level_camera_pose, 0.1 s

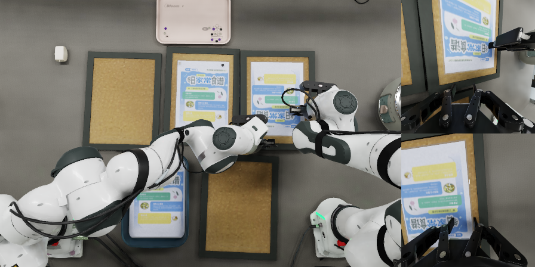R 395 1221 191, -4 100 7, 99 5 -10, 56. L 244 1201 69, 50 87 0, 87 -50 -1, 50. Camera 1267, 0 100 9, 100 0 0
R599805298496600507599505490056 L561800267550587500587450499050

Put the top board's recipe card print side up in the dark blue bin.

R599805298496600506599505490055 L560801267549587500587451499050
